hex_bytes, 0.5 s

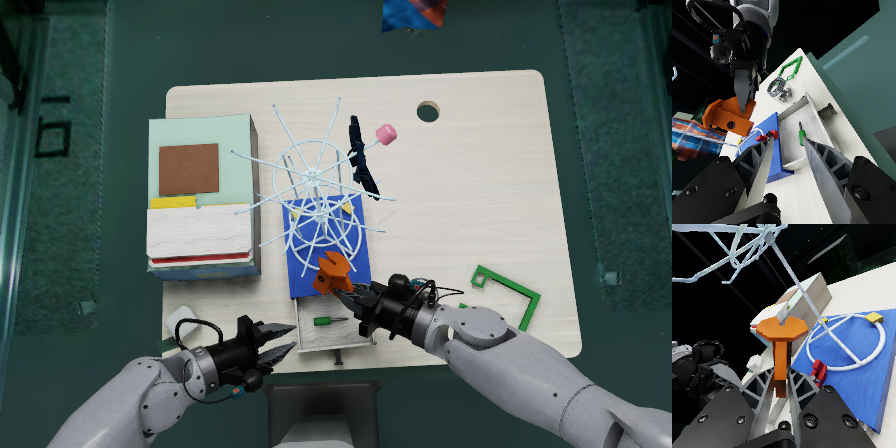R 8 1026 130, -84 36 39, 54 61 59, 10. L -82 1055 55, 80 47 37, -3 65 -76, 34. Camera 1163, 0 97 23, 100 0 0

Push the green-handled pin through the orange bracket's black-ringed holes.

8708F6838675899574FFF7778518BB66A710570909
